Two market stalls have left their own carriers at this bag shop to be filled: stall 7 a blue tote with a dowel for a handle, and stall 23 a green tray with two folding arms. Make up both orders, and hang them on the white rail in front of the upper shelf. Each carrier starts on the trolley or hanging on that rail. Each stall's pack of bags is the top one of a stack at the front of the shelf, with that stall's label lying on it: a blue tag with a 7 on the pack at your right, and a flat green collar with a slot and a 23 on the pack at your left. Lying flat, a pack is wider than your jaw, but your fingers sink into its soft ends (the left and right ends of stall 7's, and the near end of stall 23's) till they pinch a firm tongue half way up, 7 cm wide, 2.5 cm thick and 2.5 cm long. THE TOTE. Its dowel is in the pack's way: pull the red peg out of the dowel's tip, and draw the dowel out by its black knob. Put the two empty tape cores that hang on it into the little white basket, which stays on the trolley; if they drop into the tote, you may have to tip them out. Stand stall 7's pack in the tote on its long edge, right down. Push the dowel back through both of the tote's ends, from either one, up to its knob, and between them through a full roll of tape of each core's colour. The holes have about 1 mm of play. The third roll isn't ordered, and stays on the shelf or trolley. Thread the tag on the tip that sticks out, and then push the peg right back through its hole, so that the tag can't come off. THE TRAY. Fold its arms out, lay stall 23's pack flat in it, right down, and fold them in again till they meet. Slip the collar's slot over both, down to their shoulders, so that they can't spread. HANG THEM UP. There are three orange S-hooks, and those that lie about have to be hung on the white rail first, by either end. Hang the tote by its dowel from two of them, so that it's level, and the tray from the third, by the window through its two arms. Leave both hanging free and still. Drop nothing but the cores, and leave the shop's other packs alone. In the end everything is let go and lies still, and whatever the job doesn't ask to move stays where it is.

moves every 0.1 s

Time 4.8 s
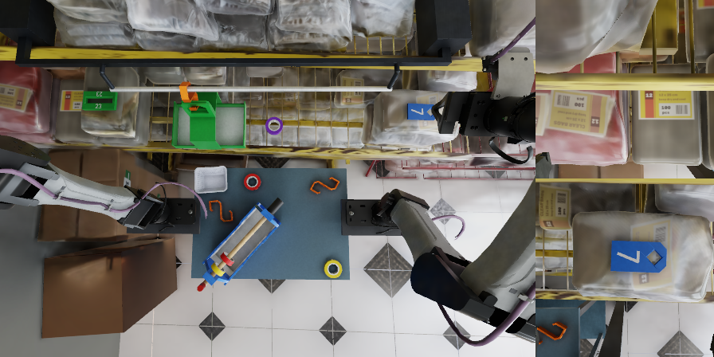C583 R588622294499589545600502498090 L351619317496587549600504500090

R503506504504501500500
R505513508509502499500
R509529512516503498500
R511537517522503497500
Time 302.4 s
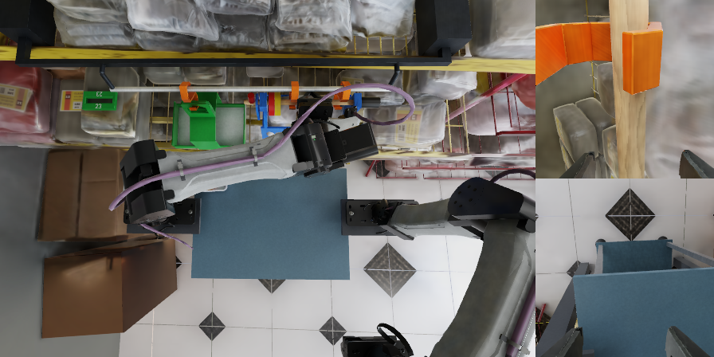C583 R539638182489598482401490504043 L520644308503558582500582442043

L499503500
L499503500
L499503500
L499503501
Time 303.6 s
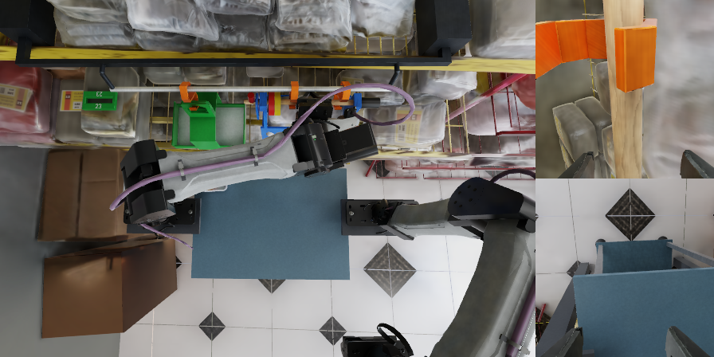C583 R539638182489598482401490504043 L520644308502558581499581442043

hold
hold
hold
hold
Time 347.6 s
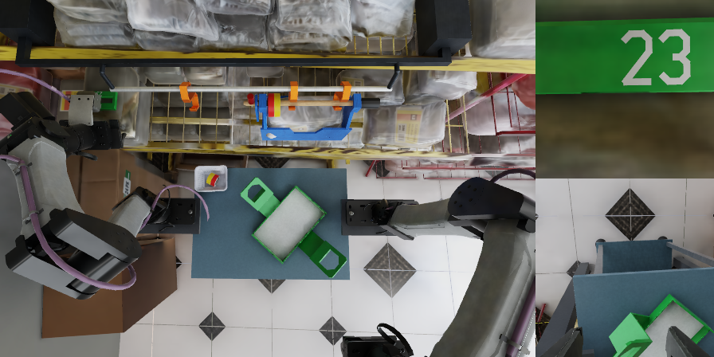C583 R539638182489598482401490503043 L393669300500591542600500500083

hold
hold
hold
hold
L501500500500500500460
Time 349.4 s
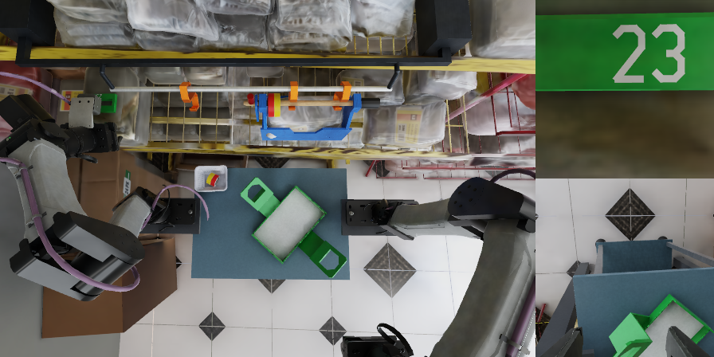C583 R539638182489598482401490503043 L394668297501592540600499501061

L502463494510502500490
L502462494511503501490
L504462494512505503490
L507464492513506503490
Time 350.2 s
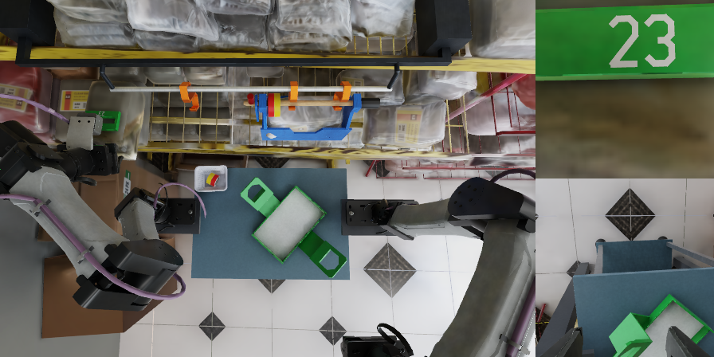C583 R539638182489598482401490503043 L401660283502592539600501494060

L541480505511531503490
L543487507510535501490
L544495509509539499490
L545501509508540497490
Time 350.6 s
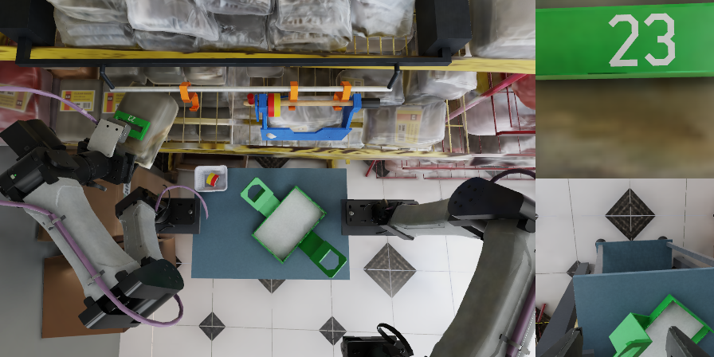C583 R539638182489598482401490503043 L413660281513592537592503460060

L544504509507541496490
L544503510507541495490
L544501512508540493490
L544501513508539491490
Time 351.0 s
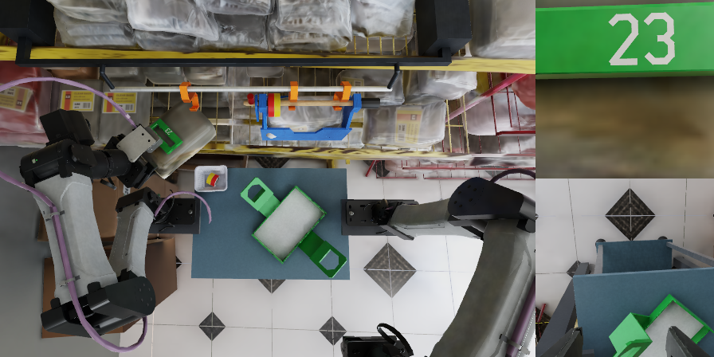C583 R539638182489598482401490503043 L424665279527593523567499425060

L545498513509533489490
L545496512509528487490
L548489508509520486490
L549484505508513485490
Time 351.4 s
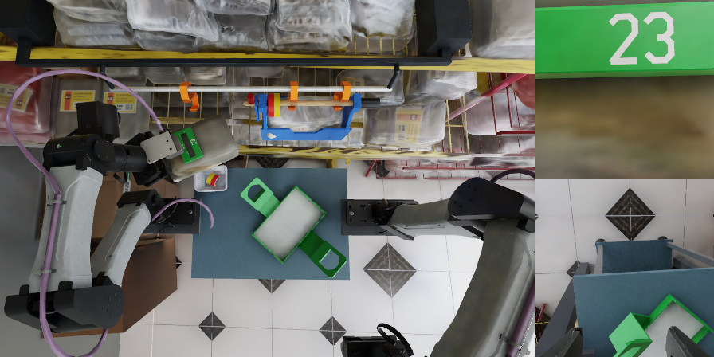C583 R539638182489598482401490503043 L435668279536592513541497409060

L544479500506502485490
L537477496503491486490
L528474491503484487490
L523473487502481489490
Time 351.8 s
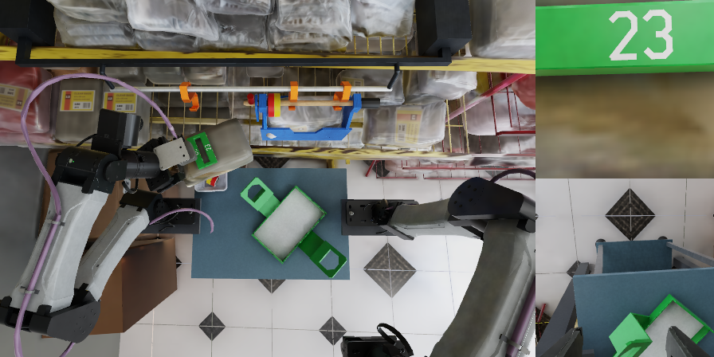C583 R539638182489598482401490503043 L444665275541590516542497409060

L516477488503479491490
L511480491503478492490
L509484497504479492490
L509487503506480493490
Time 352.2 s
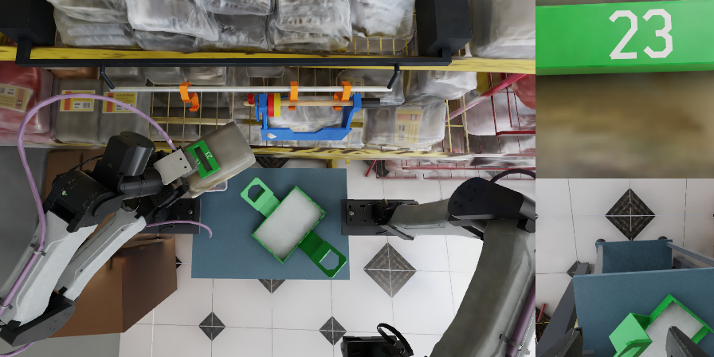C583 R539638182489598482401490503043 L446663268539589522552498415060

L511487505506483493490
L512484507507484492490
L513480509508483491490
L515477510509484489490
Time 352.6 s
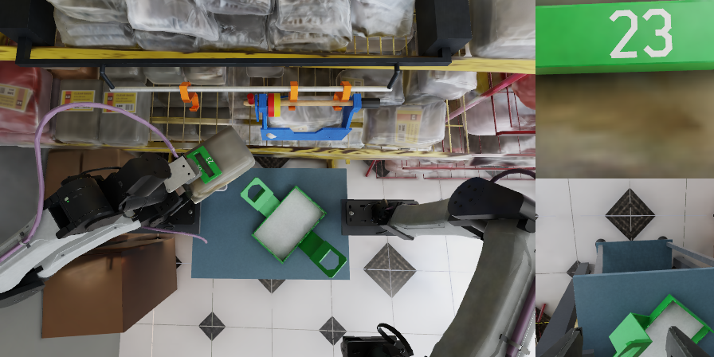C583 R539638182489598482401490503043 L447664264535591524557499418060

L517474509508484488490
L518472510508483488490
L516466510509483488490
L515459509510484487490
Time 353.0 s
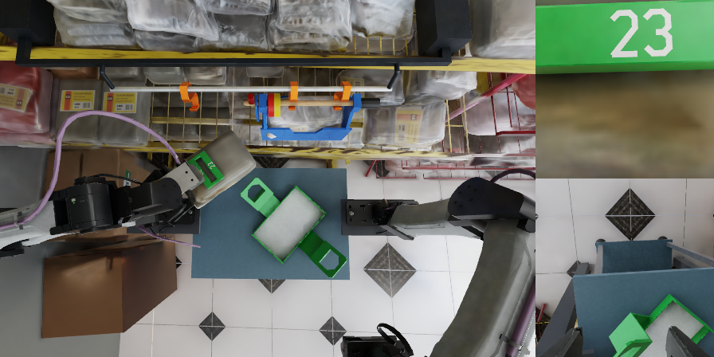C583 R539638182489598482401490503043 L448663260532591526561501420060

L516453510510485485490
L516452510510486484490
L520456508509488485490
L524461505508490487490
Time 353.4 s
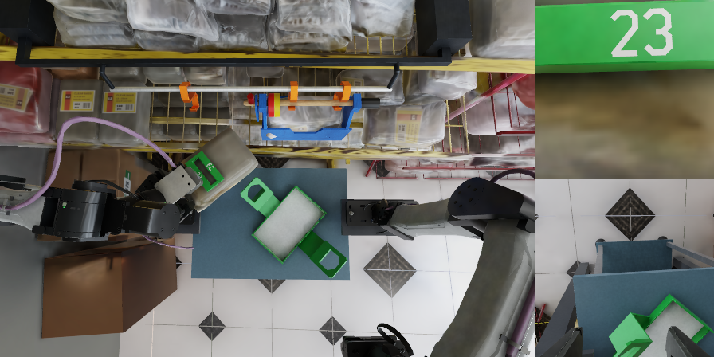C583 R539638182489598482401490503043 L450655258534589530563502422061

L534465498507492488490
L543466493506494488490
L550469487506496487490
L554472483505496485490
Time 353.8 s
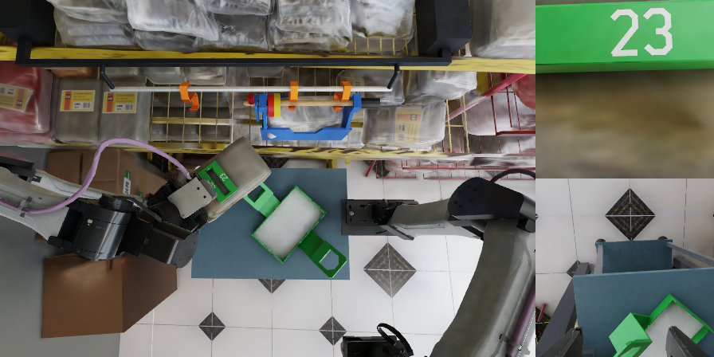C583 R539638182489598482401490503043 L459652251531590530562505421061

L556474480505495484490
L556475478505495483490
L556476477505493483490
L555478477505492483490
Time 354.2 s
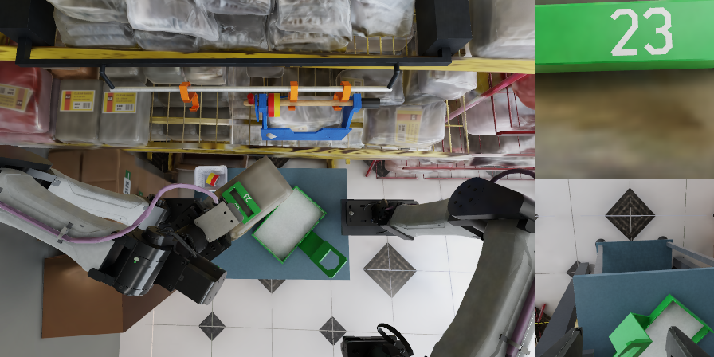C583 R539638182489598482401490503043 L471653240531590531561507421061

L554480477505490483490
L553484477505488483490
L551488476505488484490
L550490476505488485490
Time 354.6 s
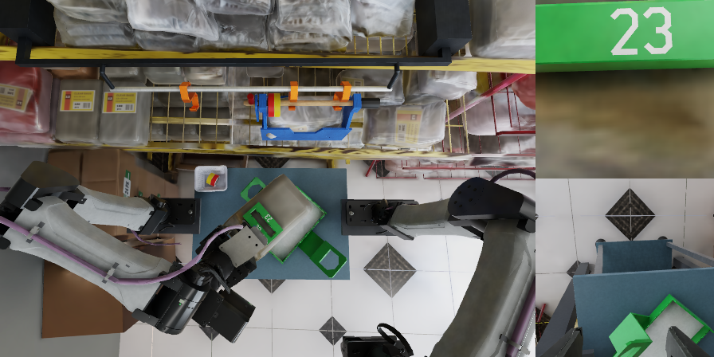C583 R539638182489598482401490503043 L483656229531589534566505425061

L546490480505489485490
L542489484506490486490
L535492492507492487490
L530495497508494488490
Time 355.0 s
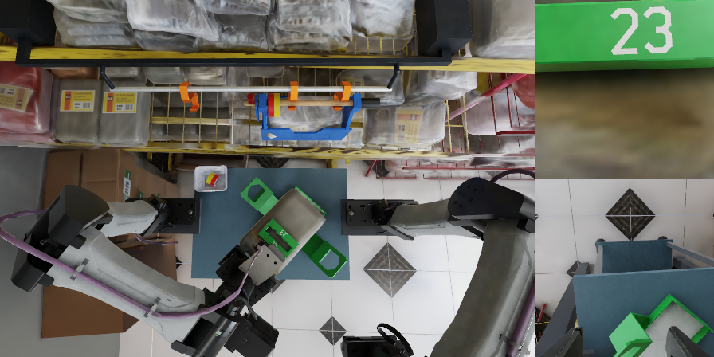C583 R539638182489598482401490503043 L492661220529589535572504430061

L523505503510496491490
L520512505512497493490
L517518508513499495490
L513523510514499496490
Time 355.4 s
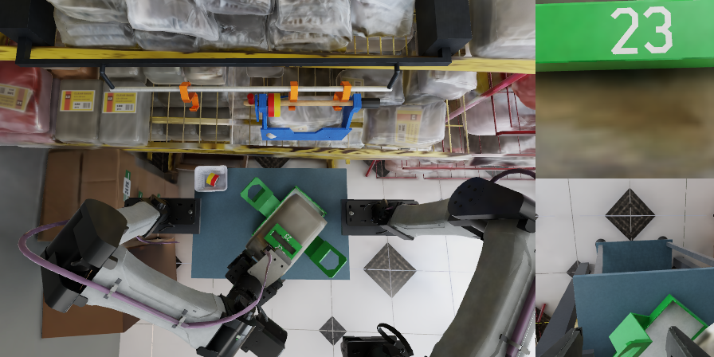C583 R539638182489598482401490503043 L494670218526588539573508432061

L511517513514500496490
L511510513513500495490
L513497512511500493490
L513489513511500492490
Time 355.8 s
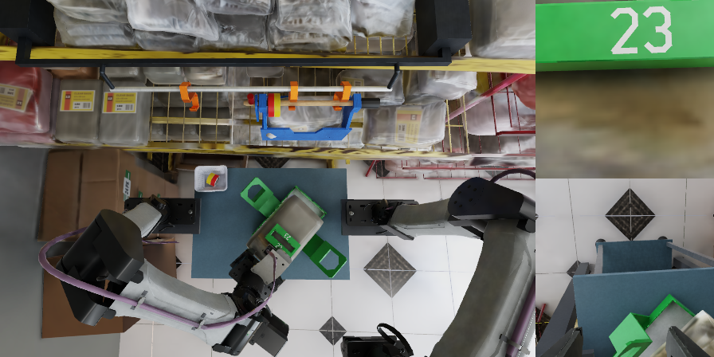C583 R539638182489598482401490503043 L494678218523588541572513432061

L511486513511500492490
L510485514511500492490
L510485514511500492490
L510485514511500493490
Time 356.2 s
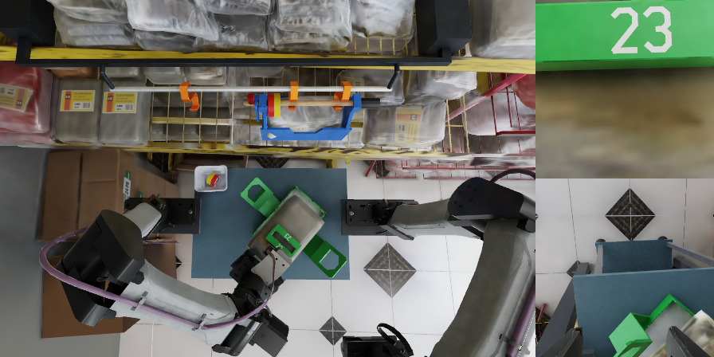C583 R539638182489598482401490503043 L494678218524587543573512433061

L509486514510500493490
L508487512509500494490
L507489510507501495490
L506490507505501496490
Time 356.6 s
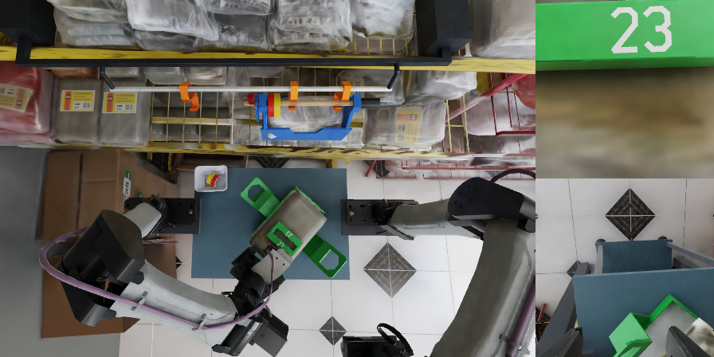C583 R539638182489598482401490503043 L495676220527584548573514433061

L505492504503501497490
L504494502
L503496501
L501498500
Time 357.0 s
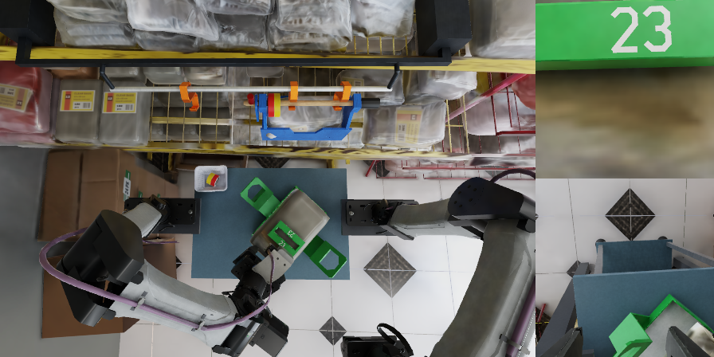C583 R539638182489598482401490503043 L496675221529582550573514433061

hold
hold
L500505499
L501510499
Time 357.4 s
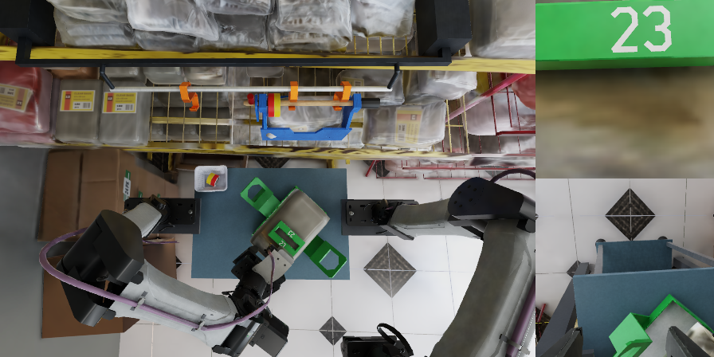C583 R539638182489598482401490503043 L497675221529582550573514433061

L501517499
L500523499
L498528500
L498531500
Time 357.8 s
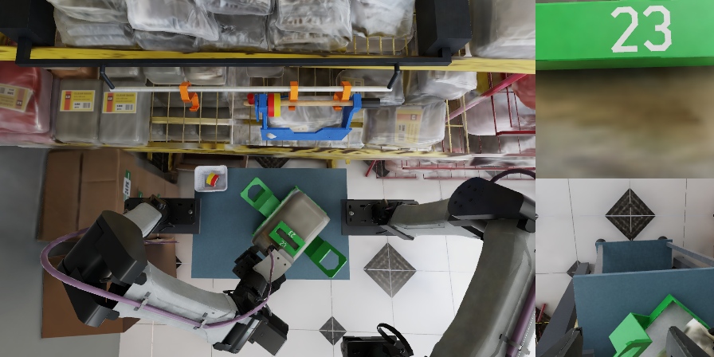C583 R539638182489598482401490503043 L497678220531582548573512433061

L498531500
L498531500
L498529500
L498529501
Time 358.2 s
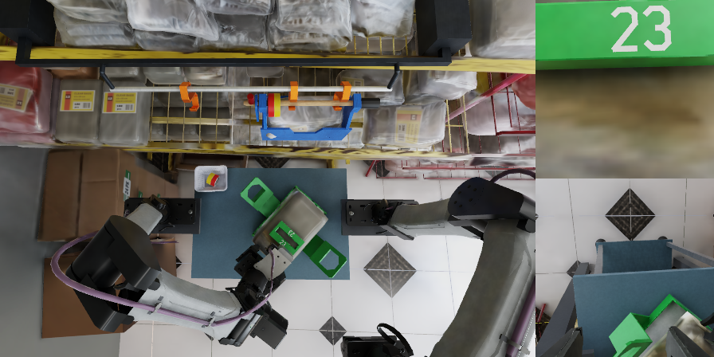C583 R539638182489598482401490503043 L497684220531582549573513433061

L497529501
L497529501
L496529502
L496528502
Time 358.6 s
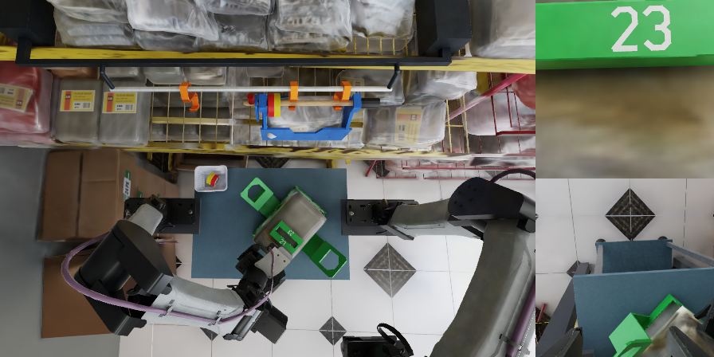C583 R539638182489598482401490503043 L497689220531582549573512433061

L499524501
L501520499
L504516498
L507513496
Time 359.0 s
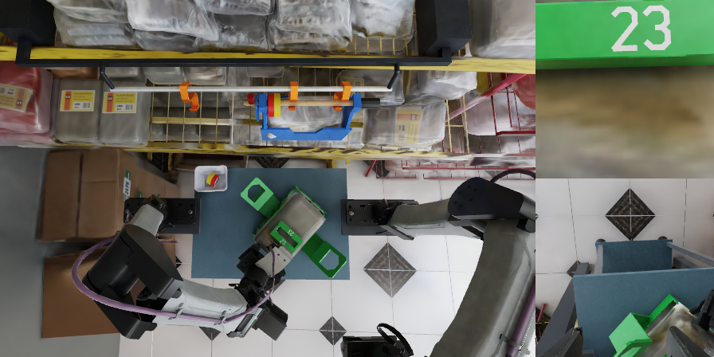C583 R539638182489598482401490503043 L498693220530582549573513433061

L509511496
L510510497
L508511503
L508511508
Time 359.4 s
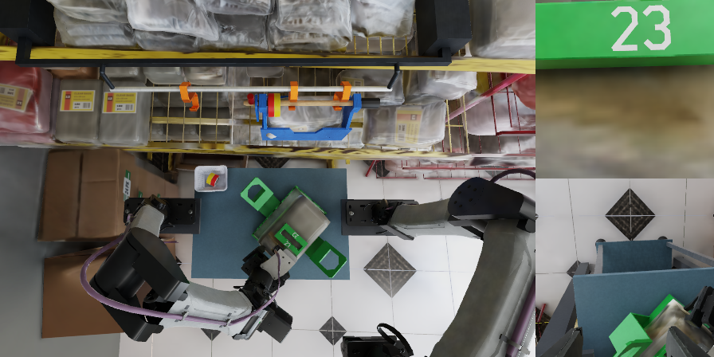C583 R539638182489598482401490503043 L501693219531582548573513432061

L506511509500499501490
L505512507499499500490
L503513504498500498490
L501514503496500497490
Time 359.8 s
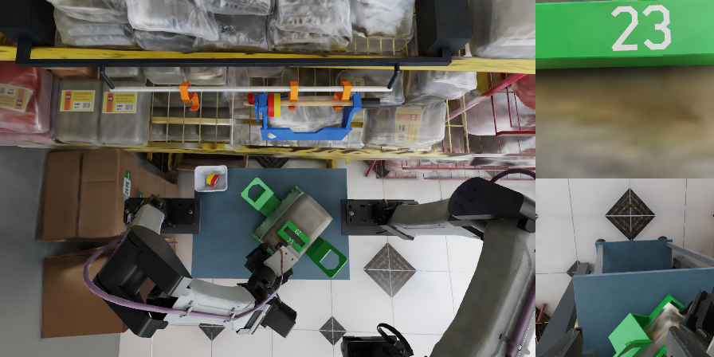C583 R539638182489598482401490503043 L503694220532582548573511433061

L499514505496500496490
L498514505495500496490
L498515505494500496490
L497515506494500497490
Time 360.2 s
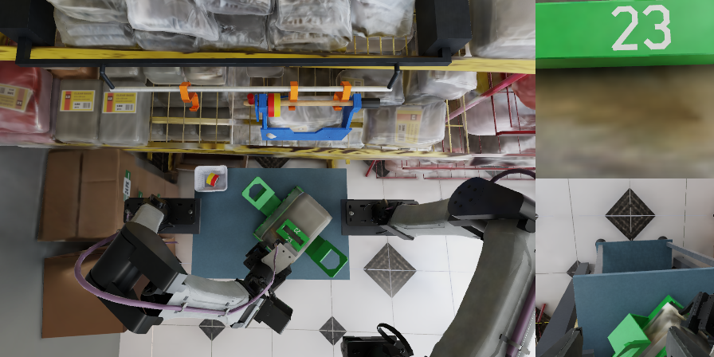C583 R539638182489598482401490503043 L503695221537581545573504432061

L497518506495499498490
L496521506496499499490
L495520505496499501490
L495519504497500502490
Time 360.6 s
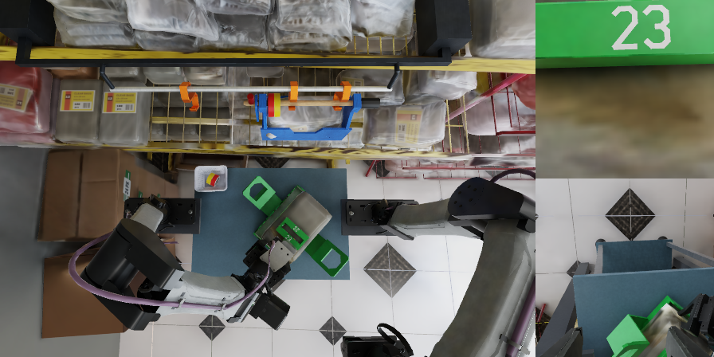C583 R539638182489598482401490503043 L503695221540581543574499432061

L494519504497500503490
L494519504498500503490
L493519504498500504490
L493518504498500504490
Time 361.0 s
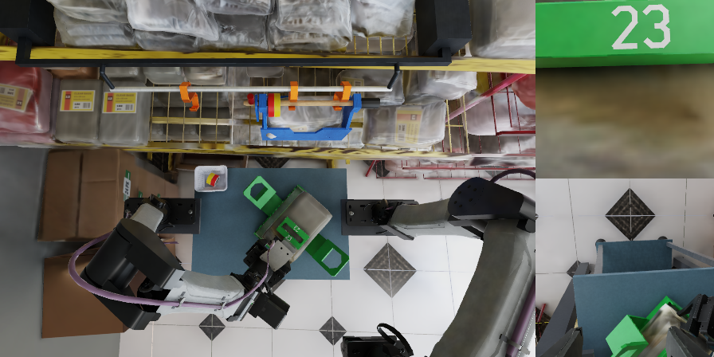C583 R539638182489598482401490503043 L504695221542580543574498432061

L493517504498500505490
L492518504498500505490
L492518503498500506490
L491517503498500506490
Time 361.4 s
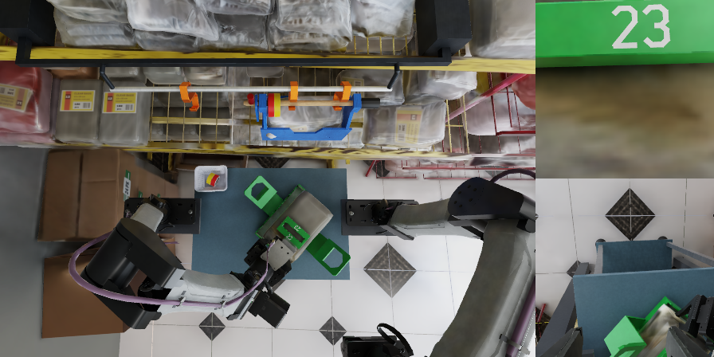C583 R539638182489598482401490503043 L504696222543580542574496433061

L490517503499500507490
L489517502499501507490
L489517502499501507490
L489517502499501507490
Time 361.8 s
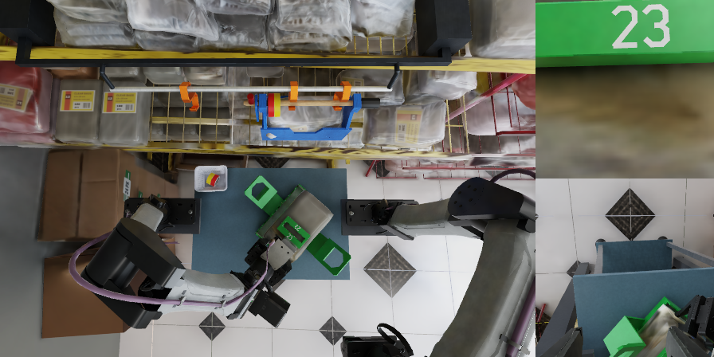C583 R539638182489598482401490503043 L505696222543580542574495433061

L489516502499501507490
L489516502499501507490
L489512502500500507490
L489508502501500507490
L490504502502500507490
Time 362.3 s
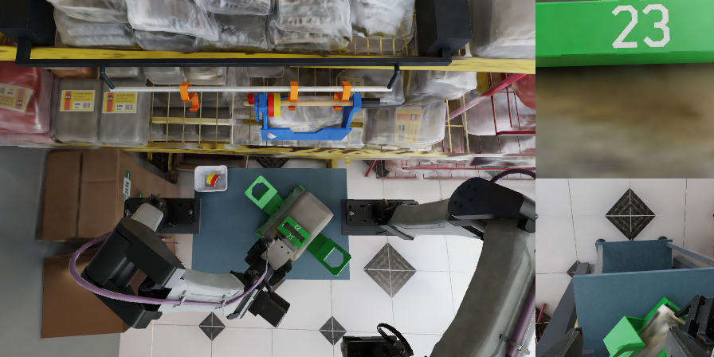C583 R539638182489598482401490503043 L505696222543580542574495433061

L491500502503500507490
L491497502503500506490
L492493502504500505490
L491493503504500505490
